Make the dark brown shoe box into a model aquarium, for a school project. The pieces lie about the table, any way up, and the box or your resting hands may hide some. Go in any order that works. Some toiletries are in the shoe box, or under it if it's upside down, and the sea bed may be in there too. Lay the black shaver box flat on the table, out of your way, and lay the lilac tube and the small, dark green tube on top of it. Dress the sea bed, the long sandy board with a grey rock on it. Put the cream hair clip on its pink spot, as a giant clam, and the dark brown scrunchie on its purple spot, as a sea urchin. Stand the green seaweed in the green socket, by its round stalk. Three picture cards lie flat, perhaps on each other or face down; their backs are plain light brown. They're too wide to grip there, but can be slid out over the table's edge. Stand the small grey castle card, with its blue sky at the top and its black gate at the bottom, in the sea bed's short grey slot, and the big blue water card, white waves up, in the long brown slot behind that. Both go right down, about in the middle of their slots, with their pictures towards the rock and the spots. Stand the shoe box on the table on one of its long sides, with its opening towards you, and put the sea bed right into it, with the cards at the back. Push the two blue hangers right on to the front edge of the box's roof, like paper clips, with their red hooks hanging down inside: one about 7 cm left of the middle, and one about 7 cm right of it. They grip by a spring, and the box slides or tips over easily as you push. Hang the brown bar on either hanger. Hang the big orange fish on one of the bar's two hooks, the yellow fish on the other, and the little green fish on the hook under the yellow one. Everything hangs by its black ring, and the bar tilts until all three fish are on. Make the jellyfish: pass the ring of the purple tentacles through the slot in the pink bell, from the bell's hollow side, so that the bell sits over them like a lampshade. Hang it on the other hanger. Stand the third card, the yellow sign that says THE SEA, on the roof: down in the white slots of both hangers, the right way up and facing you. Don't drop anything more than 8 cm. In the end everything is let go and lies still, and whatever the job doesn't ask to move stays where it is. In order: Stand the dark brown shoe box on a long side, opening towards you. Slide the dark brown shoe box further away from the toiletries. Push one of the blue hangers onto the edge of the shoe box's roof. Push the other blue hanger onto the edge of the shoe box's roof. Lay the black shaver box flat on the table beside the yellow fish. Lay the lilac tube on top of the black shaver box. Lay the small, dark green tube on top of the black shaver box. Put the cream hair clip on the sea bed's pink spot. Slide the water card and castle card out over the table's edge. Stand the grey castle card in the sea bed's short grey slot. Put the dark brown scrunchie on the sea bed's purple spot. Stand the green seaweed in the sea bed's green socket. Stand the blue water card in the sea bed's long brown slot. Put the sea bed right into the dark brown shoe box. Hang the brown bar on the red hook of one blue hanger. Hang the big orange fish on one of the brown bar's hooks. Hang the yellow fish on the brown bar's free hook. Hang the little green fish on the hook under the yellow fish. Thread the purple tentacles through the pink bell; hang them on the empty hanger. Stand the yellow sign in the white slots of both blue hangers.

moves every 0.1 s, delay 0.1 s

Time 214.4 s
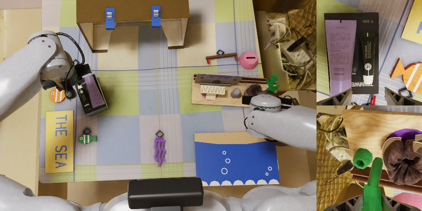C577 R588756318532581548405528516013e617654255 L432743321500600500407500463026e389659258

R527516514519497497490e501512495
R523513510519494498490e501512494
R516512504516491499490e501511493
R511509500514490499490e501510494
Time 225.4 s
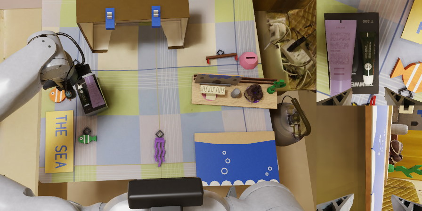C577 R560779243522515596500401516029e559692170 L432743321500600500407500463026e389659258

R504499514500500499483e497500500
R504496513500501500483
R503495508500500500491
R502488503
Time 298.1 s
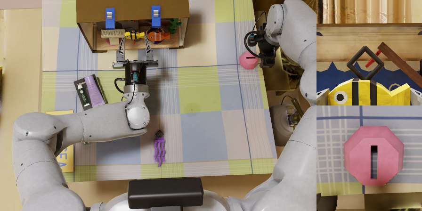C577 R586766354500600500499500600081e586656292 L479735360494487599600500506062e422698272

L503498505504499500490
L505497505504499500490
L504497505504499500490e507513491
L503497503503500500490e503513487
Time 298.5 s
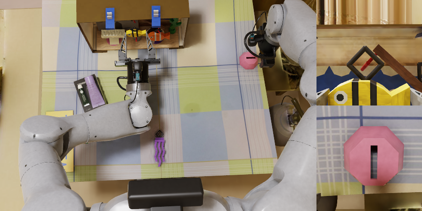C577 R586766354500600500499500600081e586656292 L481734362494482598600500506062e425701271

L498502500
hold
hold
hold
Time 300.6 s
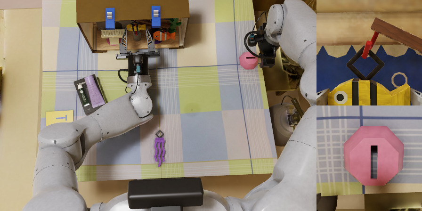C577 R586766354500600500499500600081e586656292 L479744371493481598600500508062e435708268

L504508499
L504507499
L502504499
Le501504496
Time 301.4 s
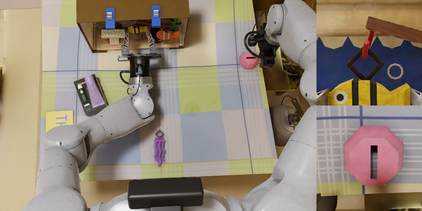C577 R586766354500600500499500600081e586656292 L480747371493481598600500507062e438710267

hold
L501500500500499501514
L501500500500499501514
L500500500500500500511
hold
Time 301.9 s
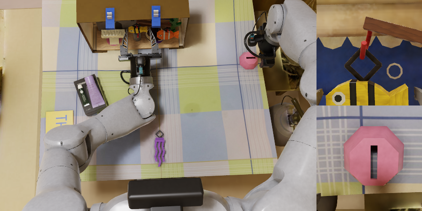C577 R586766354500600500499500600081e586656292 L481747371492481598600501508073e438710267

hold
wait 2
L501501490
L501503480
L498507471494500500507
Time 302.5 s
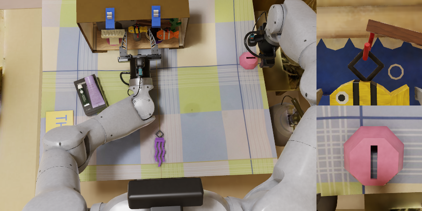C577 R586766354500600500499500600081e586656292 L481747368492481598600501508074e436710266

L493509467490500500507
L493505476493501499500
L490505478489500499500
L485505475484500500500e464493482
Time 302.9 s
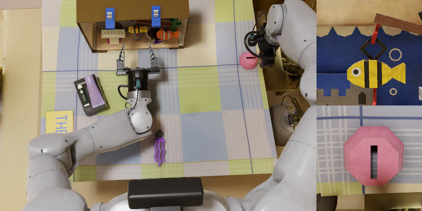C577 R586766354500600500499500600081e586656292 L479750358492493599600501508080e426710261

L483504472482501499500e461490480
L481505472481500498500
L483503472482500499500
L484503473483500499500
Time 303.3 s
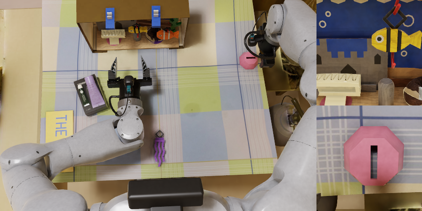C577 R586766354500600500499500600081e586656292 L472753346492520598600501507080e412705254

L483503473483500499500
L483503473482500499500
L484503474482500500500
L485503475483501500500
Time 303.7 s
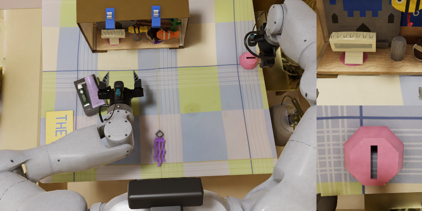C577 R586766354500600500499500600081e586656292 L466756334493546588600501507080e402698249

L484503476483500499500
L483503476483500499500
L484502476483500500500
L483503476483500500500
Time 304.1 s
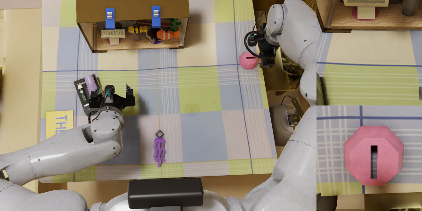C577 R586766354500600500499500600081e586656292 L460759322495569572600501507080e395690246

L483503476483500500500
L482503476483500500500
L483503476483500499500
L482504476483500499500
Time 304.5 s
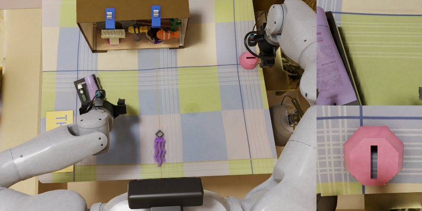C577 R586766354500600500499500600081e586656292 L454762310496586551600501506080e390683243

L481504475483500500500
L481504475483500500500
L480505475483500500500
L479506474483500500500
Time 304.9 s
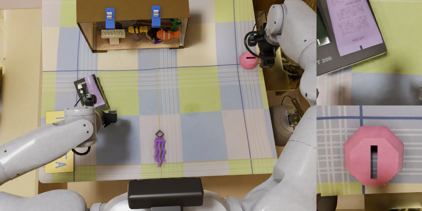C577 R586766354500600500499500600081e586656292 L448764298499597525600500506080e387676240

L480506475485500500500
L482505480487500500500
L486504484489500501500
L491502493495500501500
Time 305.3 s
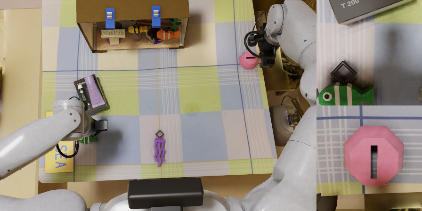C577 R586766354500600500499500600081e586656292 L441767287500600503600500505080e385673238

L493502494496500500500
L493502490494500500500
L492502491494500500500
L493502492496500501500
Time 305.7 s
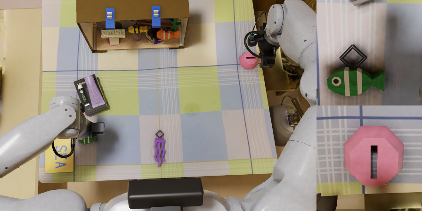C577 R586766354500600500499500600081e586656292 L439767283501600495600499505080e385672238

L494502494497500501500
L495502493496500500500
L494502493496500500500
L494502494496500501500
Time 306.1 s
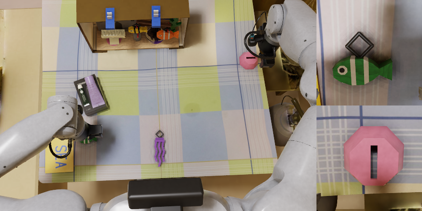C577 R586766354500600500499500600081e586656292 L437768280501599490600499505080e385671238

L496502495497500501500
L498501498
hold
hold
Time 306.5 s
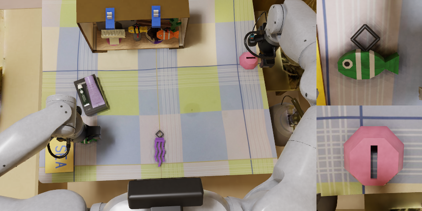C577 R586766354500600500499500600081e586656292 L436768279501599487600500505080e385672238

hold
L499510506500500500495
L500520512500499500495
L501523508
L501521502
L501516498
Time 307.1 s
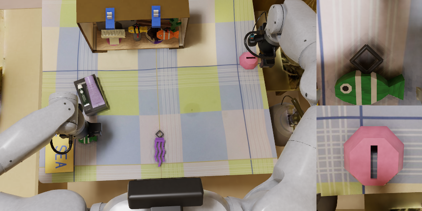C577 R586766354500600500499500600081e586656292 L436775282501599487600500506076e386676240

L501512497
L501506499500500500460
L500502499500500500460
L500501500500500500460
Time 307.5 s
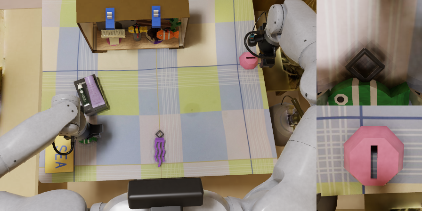C577 R586766354500600500499500600081e586656292 L436779282501599487600500506061e387678241

L500501500500500500460
L500501500500500500460
L500495500
L500490500
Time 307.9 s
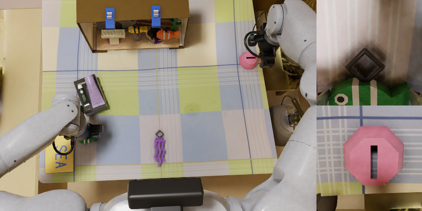C577 R586766354500600500499500600081e586656292 L436779282501599487600500506061e387677241

L500482501
L500477502
L500485503
L500495503
